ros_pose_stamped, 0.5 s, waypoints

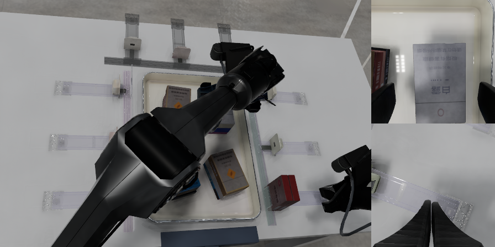R 172 -280 57, 33 13 -94, 36 -93 0, 0. L 372 -54 89, 28 -3 -96, -1 -100 3, 78. Camera -8 199 719, 45 -23 -87, -9 -97 21
right_pose: {position: {x: 0.1715, y: -0.2798, z: 0.0566}, orientation: {x: -0.967, y: -0.181, z: -0.175, w: 0.032}}
right_gripper: {position: 0.0000}
left_pose: {position: {x: 0.3717, y: -0.0544, z: 0.0890}, orientation: {x: 0.990, y: -0.002, z: 0.141, w: 0.015}}
left_gripper: {position: 0.0779}

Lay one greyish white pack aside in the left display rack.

right_pose: {position: {x: 0.1716, y: -0.2798, z: 0.0566}, orientation: {x: -0.967, y: -0.182, z: -0.174, w: 0.033}}
left_pose: {position: {x: 0.3768, y: -0.0604, z: 0.0577}, orientation: {x: 0.991, y: 0.005, z: 0.130, w: 0.001}}
left_gripper: {position: 0.0769}
